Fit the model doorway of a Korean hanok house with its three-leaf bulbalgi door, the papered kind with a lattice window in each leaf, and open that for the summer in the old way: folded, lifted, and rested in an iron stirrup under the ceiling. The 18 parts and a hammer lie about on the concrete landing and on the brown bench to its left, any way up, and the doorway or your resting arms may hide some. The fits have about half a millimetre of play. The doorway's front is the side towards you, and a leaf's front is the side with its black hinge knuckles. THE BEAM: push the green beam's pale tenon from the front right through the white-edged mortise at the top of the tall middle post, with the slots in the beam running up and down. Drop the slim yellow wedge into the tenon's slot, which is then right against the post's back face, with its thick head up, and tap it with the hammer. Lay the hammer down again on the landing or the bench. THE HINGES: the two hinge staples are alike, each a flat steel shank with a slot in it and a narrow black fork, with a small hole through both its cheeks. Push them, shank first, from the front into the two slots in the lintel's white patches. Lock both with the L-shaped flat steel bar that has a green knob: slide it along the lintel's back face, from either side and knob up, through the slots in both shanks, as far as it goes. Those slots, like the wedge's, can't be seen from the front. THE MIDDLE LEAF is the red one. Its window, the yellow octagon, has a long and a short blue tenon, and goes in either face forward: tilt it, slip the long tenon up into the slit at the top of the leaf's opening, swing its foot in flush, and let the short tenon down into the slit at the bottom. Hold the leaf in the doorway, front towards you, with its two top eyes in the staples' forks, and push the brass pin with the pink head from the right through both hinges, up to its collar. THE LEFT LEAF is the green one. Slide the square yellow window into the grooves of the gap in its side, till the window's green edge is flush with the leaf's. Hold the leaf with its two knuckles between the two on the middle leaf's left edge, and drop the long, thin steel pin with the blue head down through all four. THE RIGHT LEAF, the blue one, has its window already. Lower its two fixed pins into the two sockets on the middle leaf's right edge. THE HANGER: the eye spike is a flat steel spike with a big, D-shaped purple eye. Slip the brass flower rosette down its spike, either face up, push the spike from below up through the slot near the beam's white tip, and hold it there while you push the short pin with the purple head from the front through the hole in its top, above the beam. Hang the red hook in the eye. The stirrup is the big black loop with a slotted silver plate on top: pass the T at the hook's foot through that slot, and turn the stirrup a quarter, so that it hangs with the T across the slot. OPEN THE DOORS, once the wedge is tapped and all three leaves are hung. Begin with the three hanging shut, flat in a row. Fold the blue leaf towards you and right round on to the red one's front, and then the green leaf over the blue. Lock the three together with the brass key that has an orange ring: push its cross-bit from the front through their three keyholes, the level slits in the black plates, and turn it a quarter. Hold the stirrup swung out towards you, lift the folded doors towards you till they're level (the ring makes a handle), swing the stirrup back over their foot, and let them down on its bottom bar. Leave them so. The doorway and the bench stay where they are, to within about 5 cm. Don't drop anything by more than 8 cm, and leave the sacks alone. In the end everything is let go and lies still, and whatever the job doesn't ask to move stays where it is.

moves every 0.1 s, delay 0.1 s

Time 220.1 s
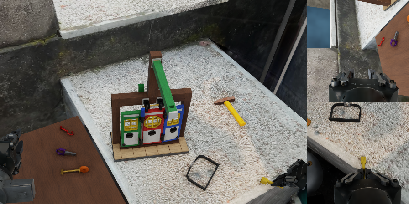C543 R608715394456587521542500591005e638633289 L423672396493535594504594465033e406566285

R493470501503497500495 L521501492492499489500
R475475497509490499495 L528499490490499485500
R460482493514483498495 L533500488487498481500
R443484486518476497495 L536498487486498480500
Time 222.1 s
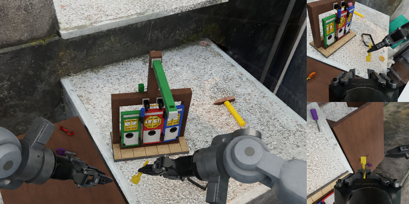C543 R500678377428563529431431480005e631628304 L485676367563570534568471432031e387578280

R482495495505493499495 L506499498497499496500
R493498499502497499495e495494505 L503499500e503497502
R496498500 Le504496501
hold
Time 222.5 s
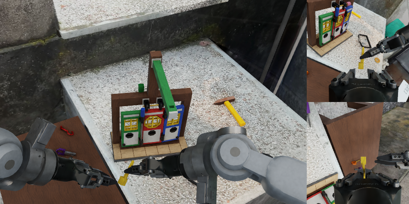C543 R493676375426562527433433469005e627626309 L487676366566568531567465434031e387579281

hold
hold
L505503503502500502500
L509507506503500504500
L513510504502501504500
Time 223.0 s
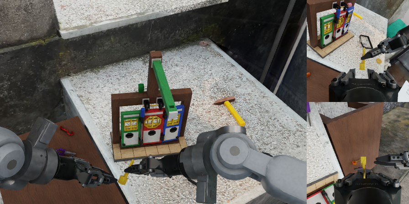C543 R493676375426562527432433469005e627626309 L488676367565568533568468434031e389578282

L513512504501501503500
L511512504
L510511505
L507508505
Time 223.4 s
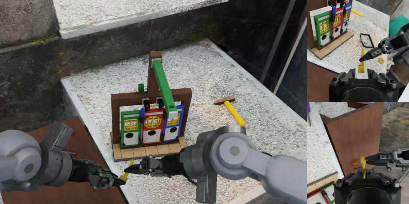C543 R493676375426562527432433469005e627626309 L493681369563570534568471433031e394576288

L505506503
L503502502
hold
L501500501500500501470
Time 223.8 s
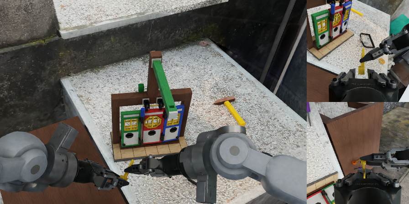C543 R493676375426562527432433469005e627626309 L495683370563570534568471433031e395577291

L500500500500500501470
L500500500500500500481
L500500500500500500486
L500500499500500500486
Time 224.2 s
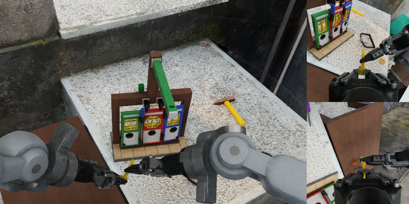C543 R493676375426562527432433469005e627626309 L495683370562570534568472433015e396577291

L500500499500500500486
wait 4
R501501500500500500515
R501501500500500500515
R500500500500500500513
R500500500500500500505
hold
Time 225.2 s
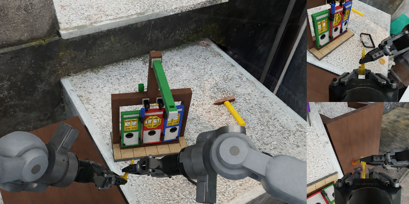C543 R493676375426562527432433468019e627626309 L495683370562570534568472433015e395577291

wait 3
R504498499
R506495498
R512489497
R516485494
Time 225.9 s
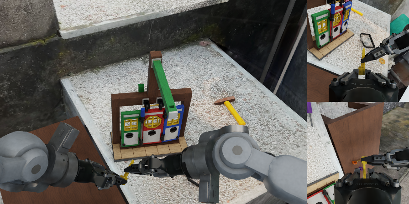C543 R495675374426562526432433469019e628626307 L495683370562570534568472433015e395577291

R517483495
R516485495
R509491497
R502496499
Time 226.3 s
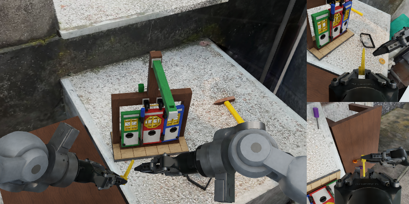C543 R502670372426562527432433469019e632625301 L495683370562570534568472433015e395577291

R499498498
R499498499
R499498499
hold
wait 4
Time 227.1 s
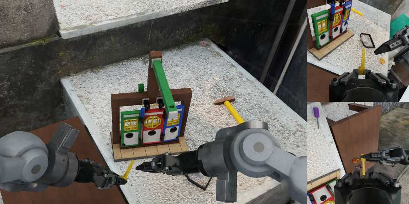C543 R502669372426562527432433469019e632625301 L495683370562570534568472433015e395576290

hold
L496496498504503503490
L493491496507506506490
L487482496514510512490
L482475495521514516490
L487472502524514515490
